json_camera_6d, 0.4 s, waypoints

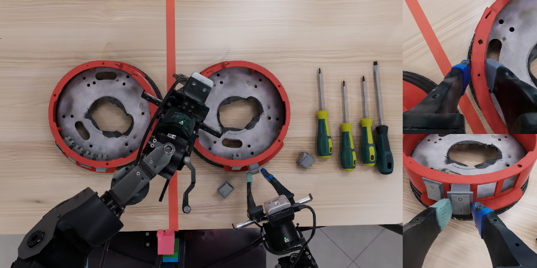R 113 83 749, -33 -86 40, 94 -34 3, 24. L -18 -85 742, 20 -60 77, 88 46 12, 13. Camera 808, 4 0 -100
{"right": {"position": [0.113, 0.083, 0.749], "rotation": [-0.108, -0.389, -0.915, 0.939, -0.342, 0.034], "gripper": 0.024}, "left": {"position": [-0.018, -0.085, 0.742], "rotation": [0.427, -0.655, -0.623, 0.881, 0.456, 0.123], "gripper": 0.013}}

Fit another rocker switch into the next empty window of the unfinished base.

{"right": {"position": [0.108, 0.075, 0.753], "rotation": [-0.085, -0.335, -0.938, 0.945, -0.324, 0.030], "gripper": 0.000}, "left": {"position": [-0.018, -0.080, 0.747], "rotation": [0.435, -0.676, -0.594, 0.880, 0.458, 0.123], "gripper": 0.000}}
